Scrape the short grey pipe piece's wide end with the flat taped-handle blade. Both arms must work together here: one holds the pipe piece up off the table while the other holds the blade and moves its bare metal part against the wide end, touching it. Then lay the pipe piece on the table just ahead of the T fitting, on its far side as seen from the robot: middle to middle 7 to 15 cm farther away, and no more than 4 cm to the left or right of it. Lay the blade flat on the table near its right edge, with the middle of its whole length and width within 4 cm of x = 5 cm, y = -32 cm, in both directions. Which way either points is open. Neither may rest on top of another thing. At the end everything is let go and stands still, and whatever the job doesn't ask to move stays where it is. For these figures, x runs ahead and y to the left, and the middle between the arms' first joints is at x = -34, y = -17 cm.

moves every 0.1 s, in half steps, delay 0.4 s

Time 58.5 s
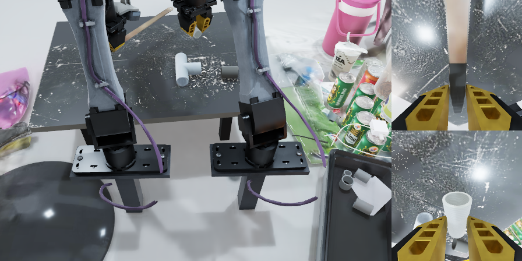C550 R500636451502600495586500551024 L444634431499600501579502439020

R489472497511516503490 L490472517494548500490
R491474496511510503490 L494472508492538500490
R491474498509506504490 L495472503492534500490
R493474498510504506490 L496472499491530498490
R492472500512502505490 L496472499493528498490
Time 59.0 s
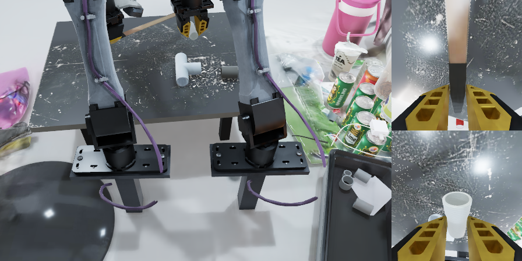C550 R499635448503600495595499530024 L442633440499600502559503419020

R492476500509502504490 L496472499493526498490
R493484504507502504490 L497472495493522498490
R495496503 L497474495493522498490
R499504502 L497474495491522498490
R500504500 L496474493491516498490
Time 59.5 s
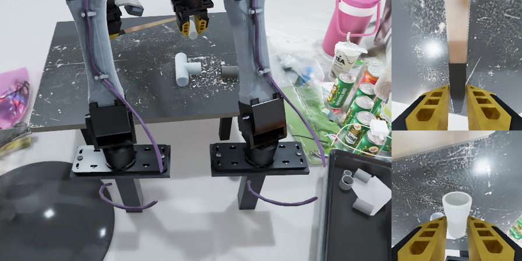C550 R498633448502600497596499527024 L441633444499600502544503410020

L497474488493512498490
R501504498 L499474482493508498490
R502504500 L499474480493506498490
L499474480493504498490
L499474480493504498490
